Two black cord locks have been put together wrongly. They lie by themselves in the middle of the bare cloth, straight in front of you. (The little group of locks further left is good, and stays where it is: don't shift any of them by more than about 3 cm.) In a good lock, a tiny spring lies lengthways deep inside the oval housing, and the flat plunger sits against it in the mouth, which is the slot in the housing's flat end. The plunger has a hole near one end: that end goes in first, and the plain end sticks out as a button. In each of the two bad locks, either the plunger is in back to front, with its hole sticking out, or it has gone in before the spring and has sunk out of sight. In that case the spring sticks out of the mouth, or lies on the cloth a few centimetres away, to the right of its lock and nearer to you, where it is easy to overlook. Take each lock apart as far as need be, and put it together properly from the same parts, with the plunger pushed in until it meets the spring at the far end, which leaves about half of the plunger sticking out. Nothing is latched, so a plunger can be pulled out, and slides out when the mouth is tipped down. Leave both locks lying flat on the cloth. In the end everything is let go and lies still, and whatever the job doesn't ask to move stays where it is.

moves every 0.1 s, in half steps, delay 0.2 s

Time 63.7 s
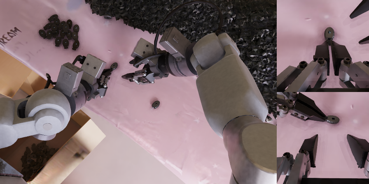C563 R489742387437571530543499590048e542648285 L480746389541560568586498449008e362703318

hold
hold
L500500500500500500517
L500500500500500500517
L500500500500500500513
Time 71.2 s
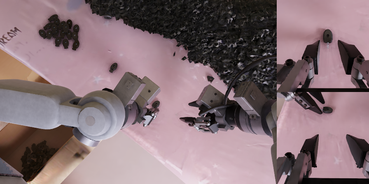C563 R526737353441571538553499585045e559643247 L509744361541581543575498433030e392693350

R501506494
R501506494
R501506494
R500504497
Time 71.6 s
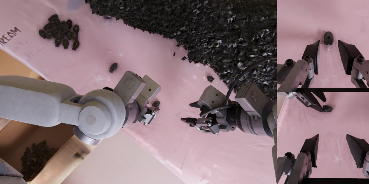C563 R526737353441571538553499584045e559643246 L509744361541581543574498433030e393692352

hold
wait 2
L505504506
L507506509
L510506513
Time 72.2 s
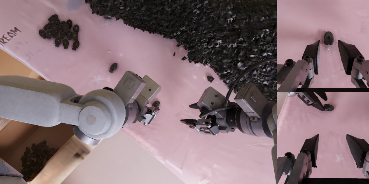C563 R526738352441571538553499585045e559643246 L509744362541581543574498433030e393691352

L508508507e513480523
L505512503e510478525
L501510507
L498510501
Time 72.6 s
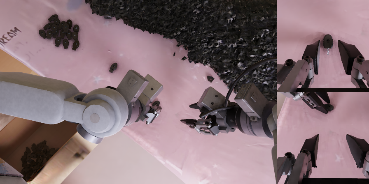C563 R526738352441571538553499585045e559643246 L510745363541581543575498433030e394690354

L498506501500500500480
L498506501501500502480
L497506500500500503486
L497506500498500501495
